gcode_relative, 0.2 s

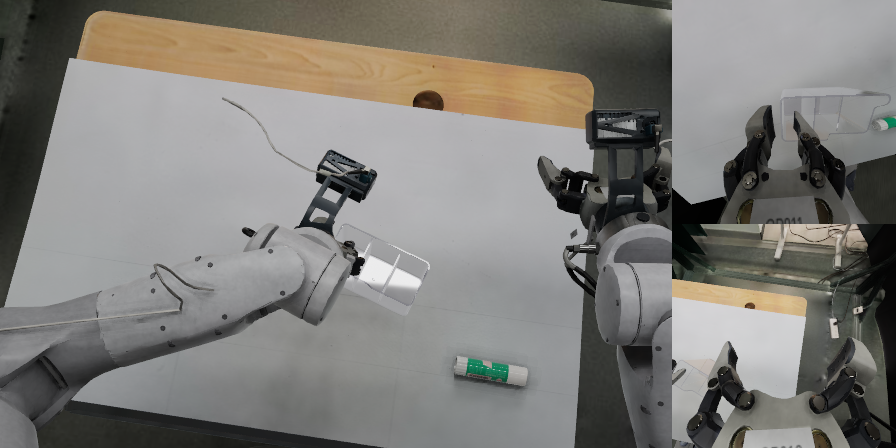R 557 -250 247, 81 11 -58, 15 -99 2, 126. L 452 40 92, 39 -13 -91, -31 -95 0, 26. Camera 175 -1 1158, 27 4 -96, 14 -99 0

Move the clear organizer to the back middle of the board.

T2 G91 G1 X-0.3 Y0.5 Z-4.1 A0.2 B-0.1 C-0.1 S0.0
